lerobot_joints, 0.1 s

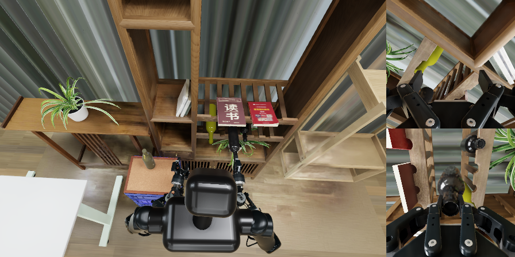R joints -13 -10 62 103 16 2 26, 406 -217 -279, 100 3 -4, -4 1 -100, 30. L joints -1 5 -35 -86 -48 -35 -21, 398 111 -335, 98 -18 -4, 14 57 81, 87. Camera -111 30 897, 52 2 -85, 5 -100 0
{"right_j1.pos": -13.2, "right_j2.pos": -10.1, "right_j3.pos": 61.6, "right_j4.pos": 102.9, "right_j5.pos": 16.4, "right_j6.pos": 1.6, "right_j7.pos": 25.8, "right_grip.pos": 34, "left_j1.pos": -0.5, "left_j2.pos": 5.4, "left_j3.pos": -35.4, "left_j4.pos": -85.7, "left_j5.pos": -48.1, "left_j6.pos": -35.1, "left_j7.pos": -20.5, "left_grip.pos": 99}

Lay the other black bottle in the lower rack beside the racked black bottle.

{"right_j1.pos": -9.2, "right_j2.pos": -8.7, "right_j3.pos": 63.3, "right_j4.pos": 97.9, "right_j5.pos": 17.3, "right_j6.pos": 2.1, "right_j7.pos": 26.0, "right_grip.pos": 0, "left_j1.pos": 1.4, "left_j2.pos": 6.0, "left_j3.pos": -38.0, "left_j4.pos": -84.1, "left_j5.pos": -57.5, "left_j6.pos": -37.9, "left_j7.pos": -16.3, "left_grip.pos": 100}
